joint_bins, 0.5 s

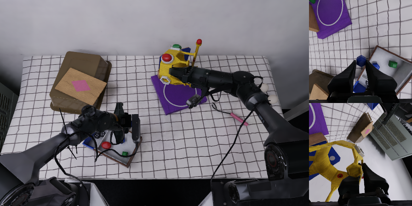R joints 6 94 -62 88 55 108, 383 -76 264, 42 86 -29, -60 50 62, 5. L joints -35 84 -46 -14 33 66, 246 93 107, 25 -30 -92, -97 -1 -25, 25. Camera 0 3 850, 41 -2 -91, -1 -100 1

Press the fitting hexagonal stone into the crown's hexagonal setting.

128 128 128 128 128 128 0 103 135 134 133 48 130 23
